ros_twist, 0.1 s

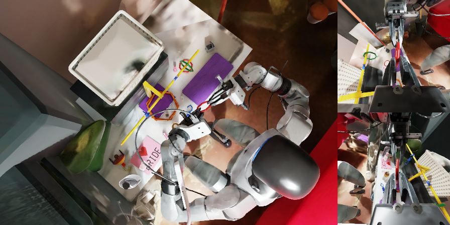R 232 -72 251, 27 91 -32, 90 -12 42, 6. L 243 -28 252, 2 -91 -41, -88 18 -44, 6. Camera 246 141 1170, 8 -11 -99, -78 -63 0

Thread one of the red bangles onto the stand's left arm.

right_twist: {linear: {x: 0.000, y: 0.000, z: 0.000}, angular: {x: 0.00, y: 0.00, z: 0.00}}
right_gripper: {position: 0.000}
left_twist: {linear: {x: 0.008, y: 0.006, z: 0.012}, angular: {x: 0.00, y: -0.06, z: -0.01}}
left_gripper: {position: 0.000}
